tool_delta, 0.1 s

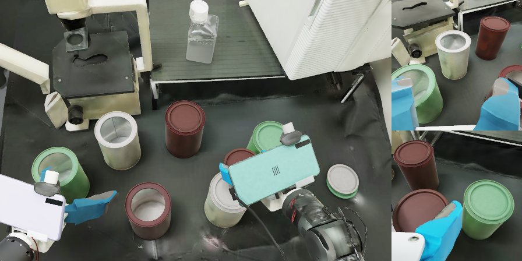R 156 726 317, -29 64 71, 93 2 37, 83. L -192 732 253, 28 56 78, 94 1 -34, 94. Camera 923, 6 88 48, 100 -7 0

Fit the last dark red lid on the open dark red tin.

R505474495507504493493 L500500500500500500500
